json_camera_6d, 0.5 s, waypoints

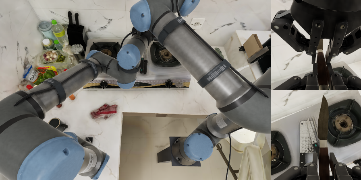R 83 -327 742, 2 17 99, 93 35 -7, 22. L 71 -297 728, 32 -62 71, 94 32 -14, 17. Camera 941, 2 -46 -89
{"right": {"position": [0.083, -0.327, 0.742], "rotation": [0.357, -0.922, 0.149, 0.934, 0.349, -0.075], "gripper": 0.022}, "left": {"position": [0.071, -0.297, 0.728], "rotation": [0.137, -0.714, -0.686, 0.938, 0.316, -0.142], "gripper": 0.017}}

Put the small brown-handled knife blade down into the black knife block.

{"right": {"position": [0.086, -0.335, 0.718], "rotation": [0.356, -0.923, 0.149, 0.934, 0.348, -0.074], "gripper": 0.030}, "left": {"position": [0.071, -0.297, 0.729], "rotation": [0.139, -0.716, -0.684, 0.938, 0.317, -0.140], "gripper": 0.000}}
